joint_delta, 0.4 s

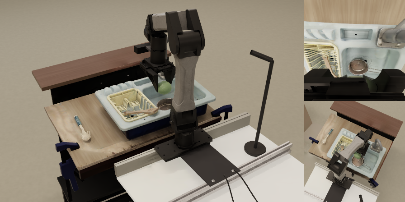R joints -11 91 69 -69 -2 -13, 221 -48 127, -1 5 -100, 3 -100 -5, 49. Camera -832 593 911, 72 -40 -57, -49 -87 0

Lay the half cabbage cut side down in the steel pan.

R491613498463554503487
